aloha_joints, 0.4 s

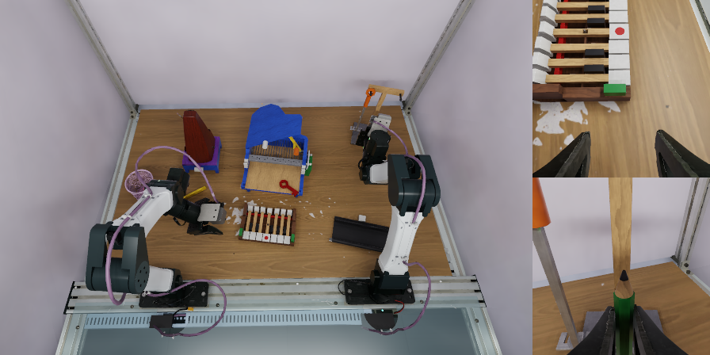R joints -2 122 58 55 14 3, 552 -366 115, 95 -28 -16, -28 -96 0, 11. L joints -5 81 44 -56 45 94, 189 169 87, -10 -70 -71, -99 14 1, 43. Camera -146 26 968, 50 0 -87, -1 -100 -1
[-0.086, 1.422, 0.764, -0.973, 0.781, 1.639, 0.48, -0.037, 2.134, 1.004, 0.966, 0.241, 0.048, 0.13]

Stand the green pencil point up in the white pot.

[-0.086, 1.422, 0.764, -0.973, 0.781, 1.639, 0.49, -0.034, 2.173, 1.000, 1.022, 0.248, 0.048, 0.00]
